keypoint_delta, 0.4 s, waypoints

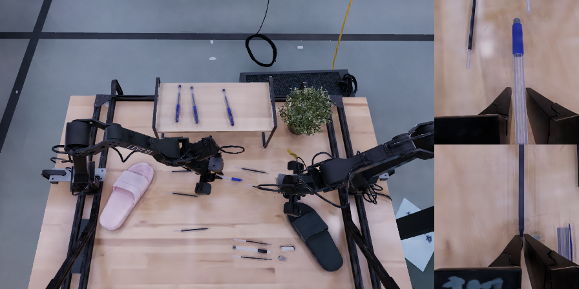R 227 1008 274, -41 91 8, 18 -1 98, 1. L 18 1002 327, 63 77 -11, -18 1 -98, 9. Camera 1051, 1 91 41, 100 -1 0

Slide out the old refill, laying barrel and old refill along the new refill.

R491504502502500506500500497 L521503508501500506498501488
